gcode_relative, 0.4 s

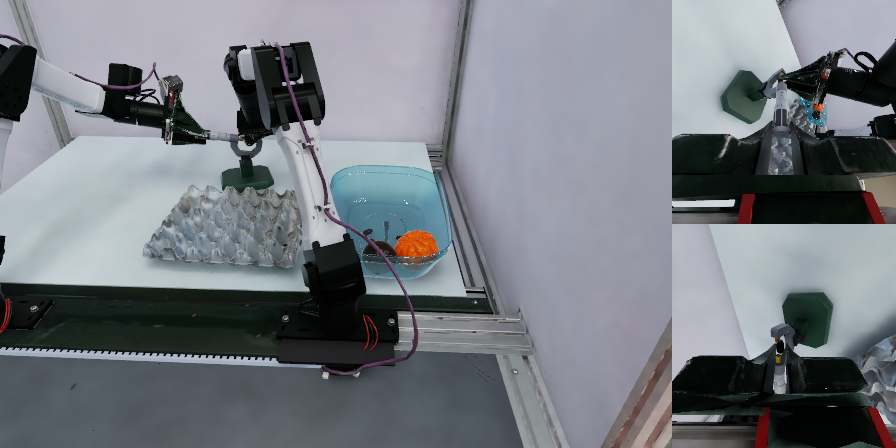R 503 -66 120, 53 -4 -84, -84 -11 -53, 12. L 470 47 142, 29 -92 -26, -47 -38 80, 24. Camera -552 -333 565, 84 5 -55, 5 -100 0

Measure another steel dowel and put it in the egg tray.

T1 G91 G1 X-0.2 Y0.2 Z-0.9 A0.0 B0.0 C0.0 S0.0
T2 G91 G1 X2.2 Y-0.2 Z-0.2 A23.5 B-41.1 C-21.3 S0.0
